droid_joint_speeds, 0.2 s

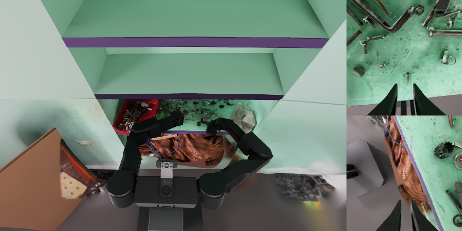R joints -68 54 82 -82 -71 38 54, 464 -270 64, 13 34 -93, 92 -40 -2, 13. L joints 71 2 -90 55 86 52 -68, 546 -47 19, 11 -1 -99, -12 -99 -1, 22. Camera -166 -35 1258, 54 1 -84, 1 -100 0

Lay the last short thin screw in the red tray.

[0.00, 0.00, 0.00, -0.01, 0.00, -0.01, 0.01, 0.86, 0.01, 0.01, 0.00, -0.01, 0.00, -0.01, 0.00, 0.77]
